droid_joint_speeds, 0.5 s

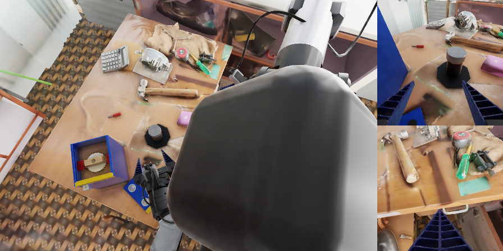R joints 13 -82 80 -104 76 67 71, 120 -469 31, 79 -17 -58, -22 -97 -2, 0. L joints -43 39 -92 -106 -54 39 -12, 310 -84 87, 58 -75 -32, -79 -61 1, 89. Camera 131 17 889, 9 -31 -95, -96 -29 0

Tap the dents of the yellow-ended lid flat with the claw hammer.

[-0.11, -0.19, -0.03, -0.17, 0.12, -0.12, -0.06, 0.47, 0.20, 0.08, 0.01, -0.21, 0.18, 0.42, 0.17, 0.13]
